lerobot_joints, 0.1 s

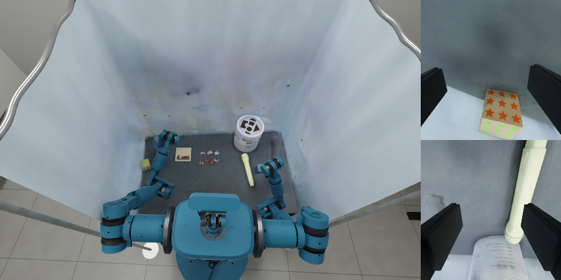R joints 129 -100 64 112 7 -136 22, 417 -300 123, 26 5 -96, -19 98 0, 54. L joints -121 -102 111 -87 18 124 45, 526 387 66, 3 30 -95, -86 -49 -18, 72. Camera -124 6 1382, 51 2 -86, 4 -100 0
{"right_j1.pos": 129.3, "right_j2.pos": -99.8, "right_j3.pos": 64.3, "right_j4.pos": 111.9, "right_j5.pos": 7.1, "right_j6.pos": -136.4, "right_j7.pos": 21.9, "right_grip.pos": 75, "left_j1.pos": -121.0, "left_j2.pos": -101.6, "left_j3.pos": 111.3, "left_j4.pos": -86.7, "left_j5.pos": 18.1, "left_j6.pos": 124.1, "left_j7.pos": 44.7, "left_grip.pos": 100}

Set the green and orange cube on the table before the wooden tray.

{"right_j1.pos": 129.3, "right_j2.pos": -99.8, "right_j3.pos": 64.3, "right_j4.pos": 111.9, "right_j5.pos": 7.1, "right_j6.pos": -136.4, "right_j7.pos": 21.9, "right_grip.pos": 75, "left_j1.pos": -121.2, "left_j2.pos": -101.7, "left_j3.pos": 107.6, "left_j4.pos": -86.2, "left_j5.pos": 20.3, "left_j6.pos": 127.1, "left_j7.pos": 52.7, "left_grip.pos": 100}
